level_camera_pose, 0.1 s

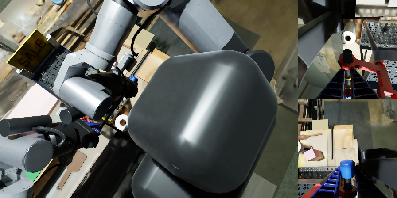R -61 635 189, 35 83 43, 82 -4 -57, 32. L -180 642 17, 32 93 16, -81 18 56, 14. Camera 950, 0 98 18, 100 0 0
R485659297535583543582496443032 L455660254532593516419518556014

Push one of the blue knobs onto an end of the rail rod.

R485659297532587538582495443000 L455660254532593516419518556000
